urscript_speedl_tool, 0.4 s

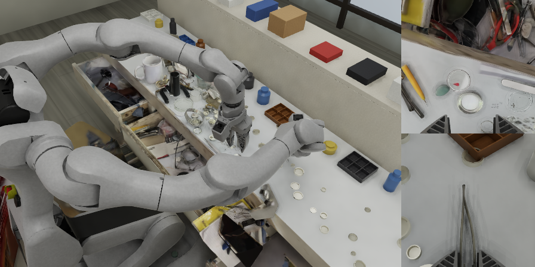R 303 977 908, 0 82 58, 100 1 -1, 15. L 124 928 890, 13 98 17, -80 0 61, 40. Camera 999, 0 70 72, 100 0 0

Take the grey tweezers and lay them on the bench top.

speedl(in_tool([0.000, 0.001, 0.001, 0.00, 0.00, 0.00]), a=5) # right
rq_move(191) # right
speedl(in_tool([-0.002, 0.000, 0.016, 0.00, 0.00, 0.00]), a=5) # left
rq_move(167) # left
